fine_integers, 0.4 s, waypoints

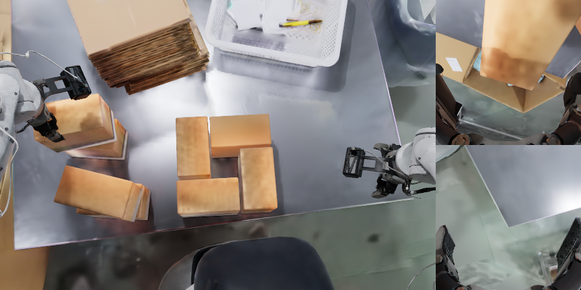R 311 -398 191, 4 9 -100, 94 -35 0, 120. L 526 378 328, 17 6 -98, -93 -31 -18, 119. Camera 189 28 1261, 22 -3 -97, -13 -99 0
31143,-39782,19100,-25349,-17572,-1285,11967,52632,37806,32790,-24228,17460,-1618,11926

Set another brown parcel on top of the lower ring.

31115,-39776,19082,-25348,-17577,-1286,12020,52554,37841,27213,-24967,16892,-1292,11948
